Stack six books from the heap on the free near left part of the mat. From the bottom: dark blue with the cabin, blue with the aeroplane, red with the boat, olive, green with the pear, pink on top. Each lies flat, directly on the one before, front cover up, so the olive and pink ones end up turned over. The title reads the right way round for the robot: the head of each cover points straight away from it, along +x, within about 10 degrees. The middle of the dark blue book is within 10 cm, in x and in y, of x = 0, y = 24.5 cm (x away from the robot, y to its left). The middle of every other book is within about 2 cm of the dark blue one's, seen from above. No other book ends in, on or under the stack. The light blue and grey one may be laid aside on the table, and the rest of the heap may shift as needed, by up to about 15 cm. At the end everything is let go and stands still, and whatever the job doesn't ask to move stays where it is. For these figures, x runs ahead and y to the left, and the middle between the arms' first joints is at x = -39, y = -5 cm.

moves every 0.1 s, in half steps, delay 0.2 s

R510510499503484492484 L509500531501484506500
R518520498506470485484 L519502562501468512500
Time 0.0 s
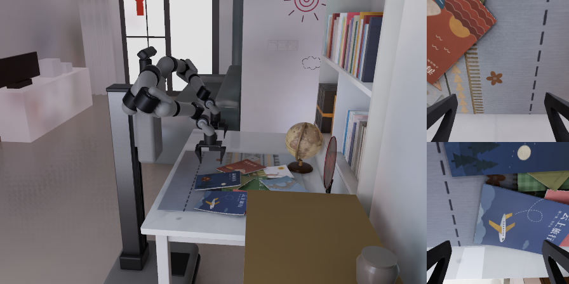C520 R497670643503600499599497488089e437584595 L504671733501600500401501510089e457584794

R525530487506462479471 L536504609504448516500
R520538484506458481480 L534506633504434522500
R519536488506454479473e484488500 L532502645502426520500
R521534486508454477485e490490501 L527498642500424516500
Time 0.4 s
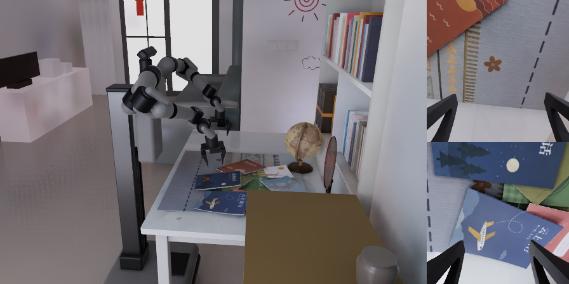C520 R503675644516598507597483515051e433583594 L510671750492600499402492479089e455583795

R521526486507452475481 L525492642497422510500
R525520485509450473491 L525488642497420506500
R508524485509448475493 L519482643498418504500
R498528484509444475500 L515480643500416502500
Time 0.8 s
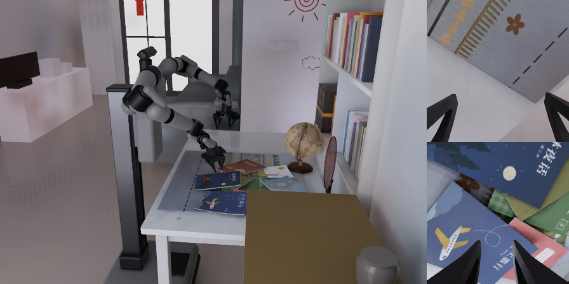C520 R506680643526595519585468542028e431583594 L516669773486599491423483438089e453581797

R495522487512442477500 L511476638500418500500
R493522487514442476500 L507472636500418498500
R485522494516440480500 L500476609500434498500
R476522501518438484500 L497482581500452498500
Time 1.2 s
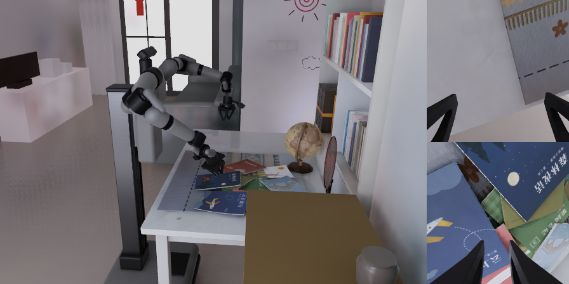C520 R507684638532586541550448570024e432587593 L520664805495598483477482404089e452580798

R478538518521442488500 L498494534498476500500
R480554536523446489500 L499500510500492500500
R482562556521460494500 L501506494
R486560560518474498500 L501506492
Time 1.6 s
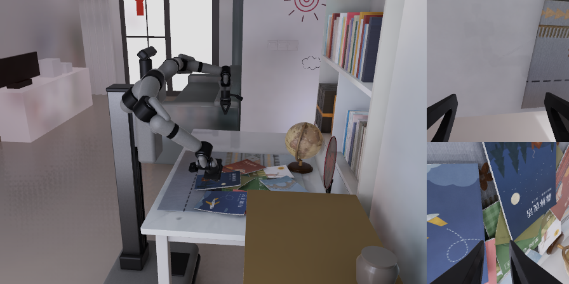C520 R505689639522577560517437576024e437594594 L519660817500599484498484401089e452580798

R494534537510486499500e511554509 L499506494e505494493
R498512516504494500500e498528502 L499506494e507494493
R494504503 L508496497
R494502497 L508494499
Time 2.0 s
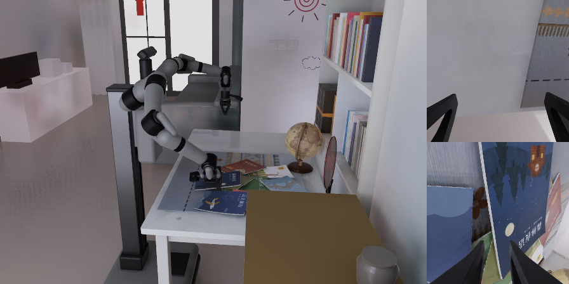C520 R504698648513569571503428570024e443607596 L518662815498599483498483401089e453579798

R494502499
R494502499
R496502500
hold
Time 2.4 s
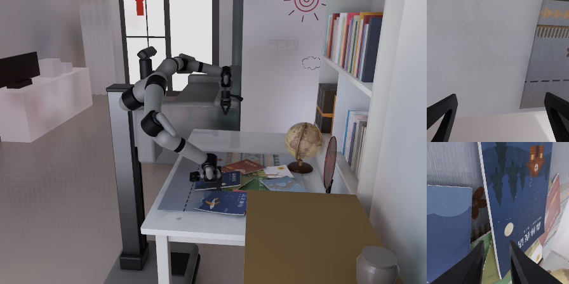C520 R503698648513570570503429570024e442608596 L520660815500599483498483401089e453579797

L498504500
hold
hold
hold
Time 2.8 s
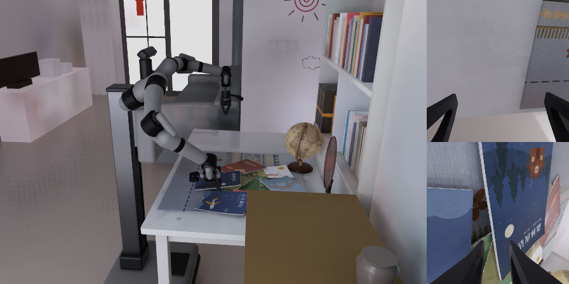C520 R503698648512570570503429570024e443609596 L520661815500599483498483401089e453579797

R503514510500498500500
R506528519500494500500
R505530526
R503522528
R504518522e494534505
R506520517e490538503
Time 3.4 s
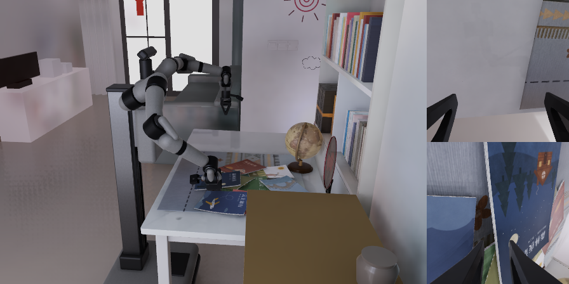C520 R503703651510570570501429571024e444612597 L520661815500599483498483401089e453579797

R498522522
R491524525
R499514524
R502506520
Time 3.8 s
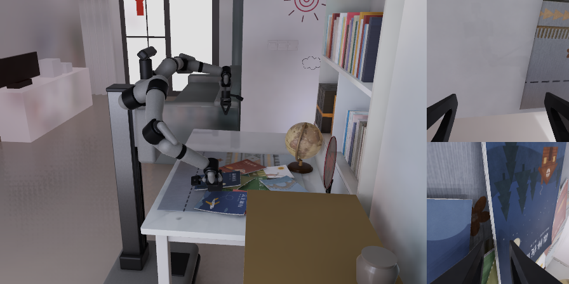C520 R504706653511570570501429570024e443617598 L520661815500599483498483401089e453579797

R504502520e492520503
R505500524e490522503
R500502516502500502475
R499502506500500502475
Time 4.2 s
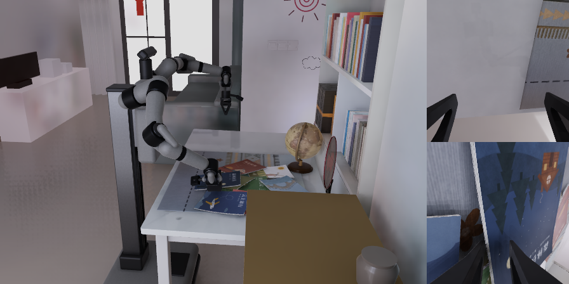C520 R504707657511571570501429571024e442620599 L520661815500599483498483401089e453579797

R503500506500502500487
R504502502500502500488
R504504500500502500488
R502504500500502500489
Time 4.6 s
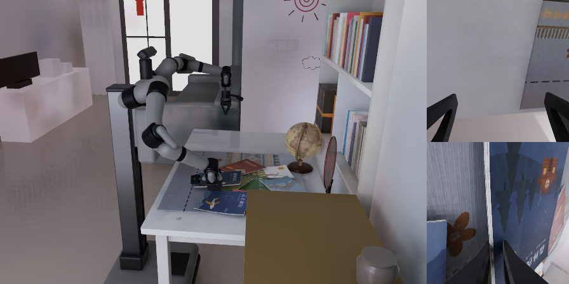C520 R503707659510570571501429570012e442621599 L520661815500599483498483401089e453579797

R502504500
R502504498
R502504498
R502504498
R502504498
R500504498
R500504498
R502504498
R502504498
R502504498
R500504498
R500504498
R500504498
R500482500
R500460504
R504428516
R509408523498500498491
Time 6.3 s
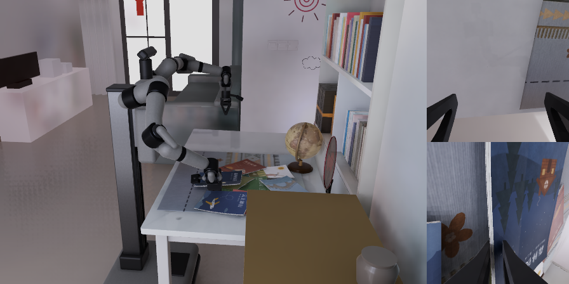C520 R503705660510570571502428570010e442620599 L520661815500599483498483401089e453579797

R509394527500500496493
R509390529500500496494
R507384531502498496495
R512374537502496496500
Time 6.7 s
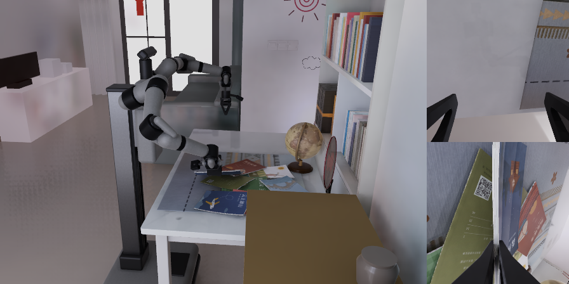C520 R503689665510570571503429570004e441610595 L520661815500599483498483401089e453579797

R517386569508490497496
R521400598510486497496
R520426629510482497496
R517438643508480495496
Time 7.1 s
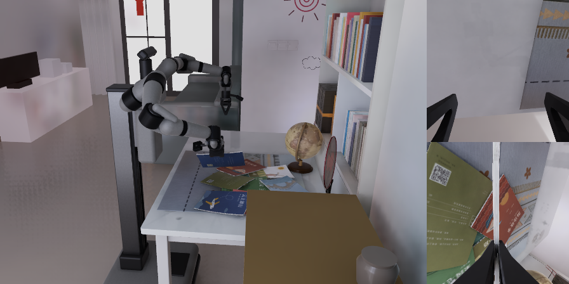C520 R507667676508569572500428569004e444601596 L520661815500599483498483401089e453579797

R520454649505482493496
R522466649503484492496
R518474651501486494496
R516474653503488494496
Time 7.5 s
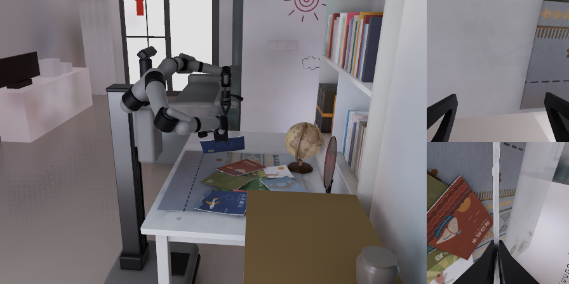C520 R510660700502568573491427568004e456607603 L520661815500599483498483401089e453579797

R512474654503492494496
R510476652502494496496
R504480652
R504478654504498498496
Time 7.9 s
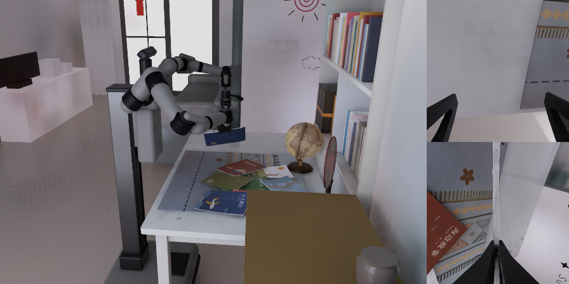C520 R514659728500569572486428568004e469614620 L520661815500599483498483401089e453579797

R499482655502504502496
R494488653500506504496
R487504640499508506496
R484514628499510510496
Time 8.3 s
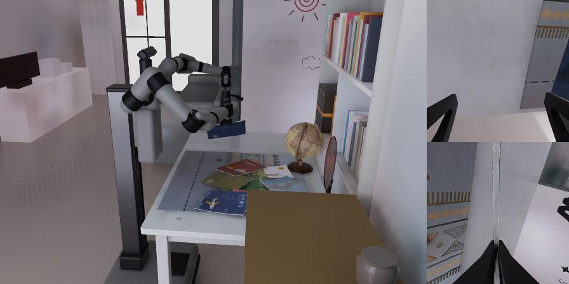C520 R516658756501570571489429570004e478619641 L520661815500599483498483401089e453579797

R479548589494514517496
R476574555490514519496
R478578502500510514496
R488574461507506507496
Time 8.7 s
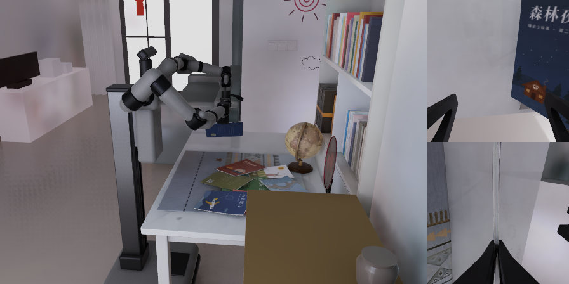C520 R513666777500574568502432574004e479623660 L520661815500599483498483401089e453579797

R493566438516504500496e484526441
R495564434518502498496e483520439
R492558447518498496496
R493556456516498496496
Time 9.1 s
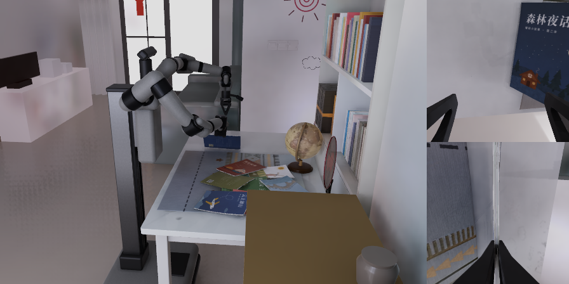C520 R510683769500571570510430571004e476630656 L520661815500599483498483401089e453579797

R495552468516498498496
R493552473516498498496
R494532485510500499496
R496508496
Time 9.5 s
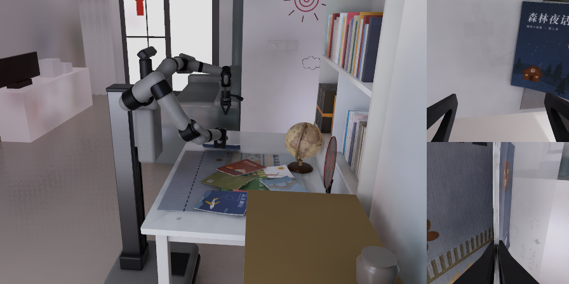C520 R510693761501563577508423563004e473633651 L520661815500599483498483401089e453579797

R500492502
R500490504
R500490504
R500490504
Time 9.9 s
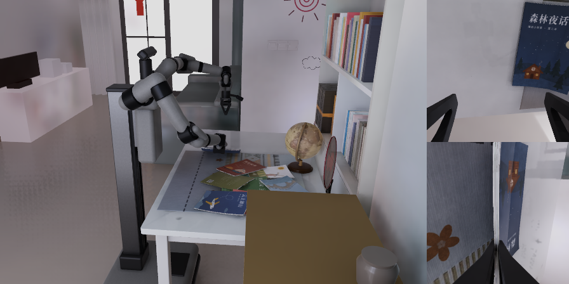C520 R509698759501562578509422562004e471635650 L520661815500599483498483401089e453579797

R502490502
R500494502
hold
hold
hold
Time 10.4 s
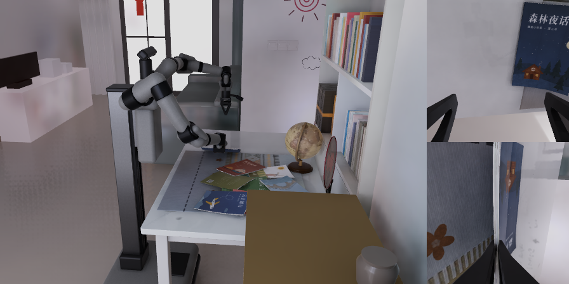C520 R509697759501561579508421561004e472635650 L520661815500599483498483401089e453579797

R500514496500496500508
R499528494
R497542492498496500514
R497540494498500502506
R497530486500500502507
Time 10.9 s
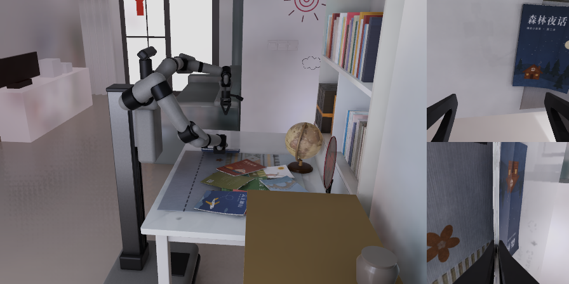C520 R509701758499561579505421561008e472635651 L520661815500599483498483401089e453579797

R496518478
R496508458500500502505
R493504438
R494484424498500502507
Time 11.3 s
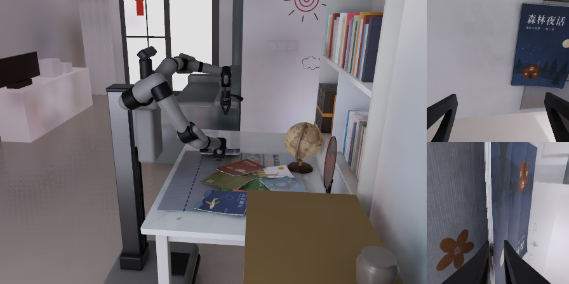C520 R508704756499560580505420560015e471636651 L520661815500599483498483401089e453579797

R493472418498500502505
R498484444
R501504472
R495508494
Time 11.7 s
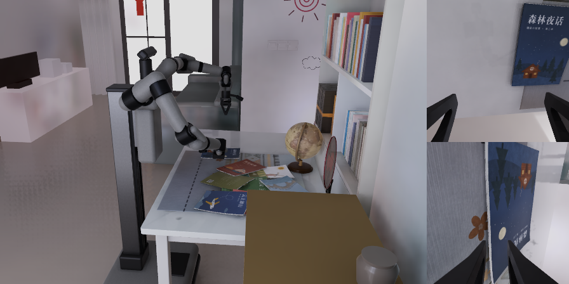C520 R508699742500560580505420560021e470633639 L520661815500599483498483401089e453579797

R496506498
R496506498
R496506498
R496506498
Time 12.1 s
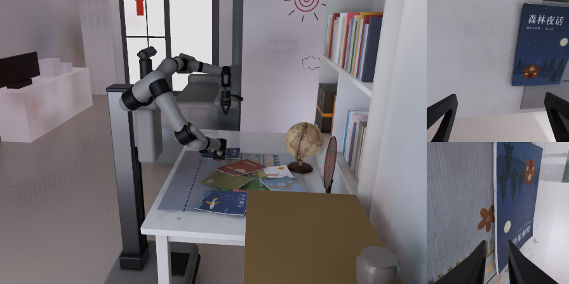C520 R508700741500561580505421561021e470632637 L520661815500599483498483401089e453579797

R498504498
hold
hold
R507484475498504504500 L505506467492500501482
R515468448497506506500 L509514435484502500482
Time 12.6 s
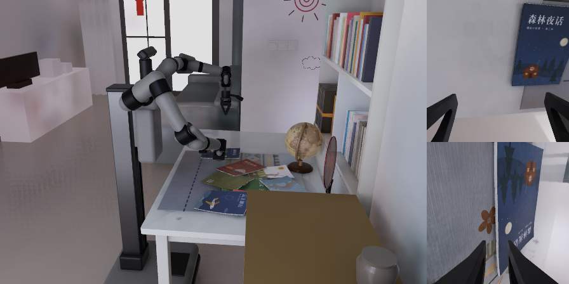C520 R508700741499561579506421561021e470632636 L520661815500599483498483401089e453579797

R528448408495508511500 L517524392472506501461
R536440386491510513500 L518530367468508501472
R543434373489514513500 L518532353466508502464
R540434371489516513500 L513536356466508504482
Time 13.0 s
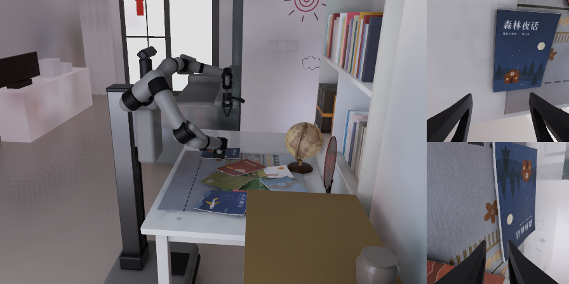C520 R510692728497562578517423562021e468624626 L523663798500595468496468405040e455582797

R532444366487518513500 L511534358468508503485
R529450362485520514500 L509530356470508503495
R523458361481524512500 L508528352470508503500
R521462359481526512500 L509526354472508503500
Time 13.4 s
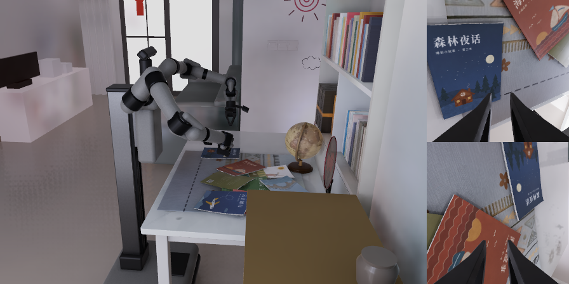C520 R515681703498568573533431565021e464610613 L526669770497585448492448415015e460588794

R519464357479528512500 L504526353474508503500e535532474
R513470356477530512500 L502524351474506503500e535532470
R505470359477532511500 L506516352476506501500
R507470356479534510500 L509514360480504498500
